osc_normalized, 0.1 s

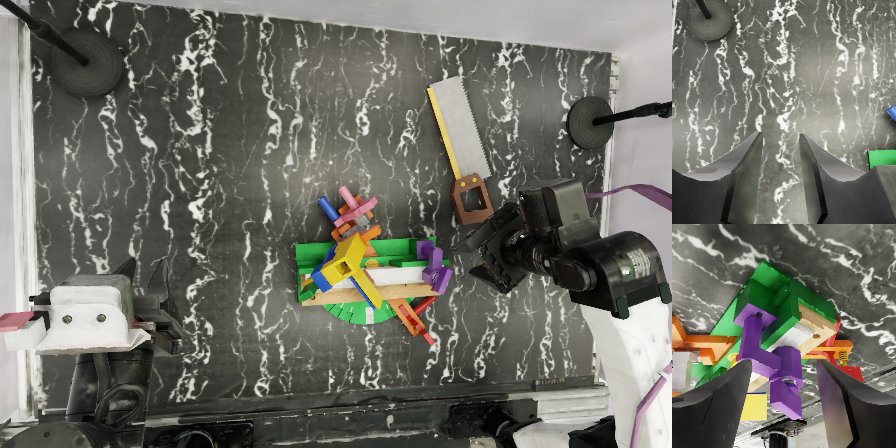R 369 -158 132, -2 -2 -100, -76 -65 3, 50. L 383 304 300, 86 0 -50, 0 -100 0, 27. Camera 458 179 723, -6 -18 -98, 2 -98 18

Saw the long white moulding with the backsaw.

[0.046, -0.054, -0.034, 0.001, 0.002, -0.087, -0.11, 0.000, 0.000, 0.000, 0.000, 0.000, 0.000, 0.38]
